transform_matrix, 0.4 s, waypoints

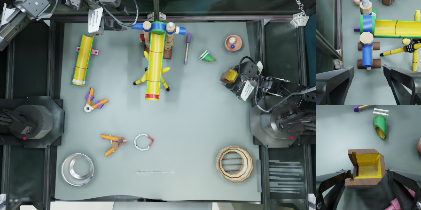R 182 -292 13, 35 63 -69, 87 -49 -1, 60. L 317 100 218, -6 -66 -75, -99 13 -4, 42. Camera 3 -2 854, 7 0 -100, 0 -100 0
right matrix: 0.347 0.869 0.352 0.182 0.602 -0.494 0.627 -0.292 0.719 -0.006 -0.695 0.013; gripper: 0.060
left matrix: -0.121 -0.991 -0.055 0.317 -0.742 0.127 -0.658 0.100 0.659 -0.039 -0.751 0.218; gripper: 0.042

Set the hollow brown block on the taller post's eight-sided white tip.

right matrix: 0.340 0.877 0.339 0.178 0.617 -0.480 0.624 -0.293 0.710 -0.003 -0.704 0.010; gripper: 0.000
left matrix: -0.123 -0.991 -0.056 0.317 -0.741 0.130 -0.658 0.100 0.660 -0.040 -0.751 0.218
